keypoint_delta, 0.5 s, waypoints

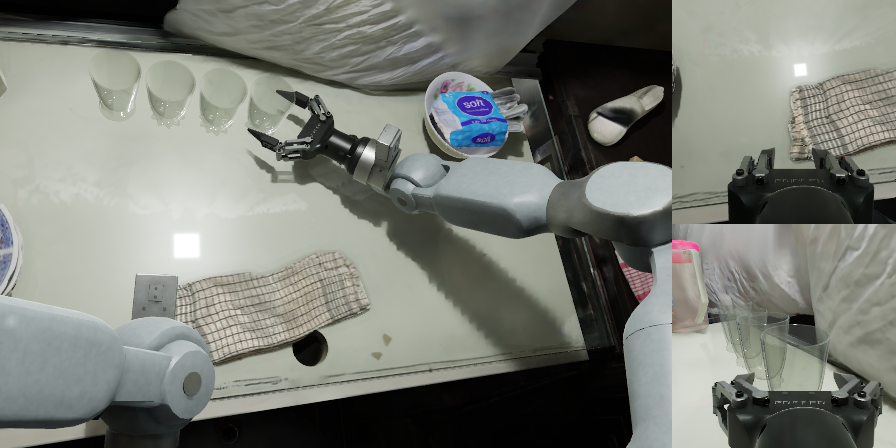R 143 815 511, -85 24 46, 48 1 88, 94. L 4 786 104, 0 98 22, 100 0 2, 46. Camera 868, 30 89 35, 95 -32 0

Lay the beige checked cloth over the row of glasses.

R564476458499501497503502504 L500500500495500500504500500
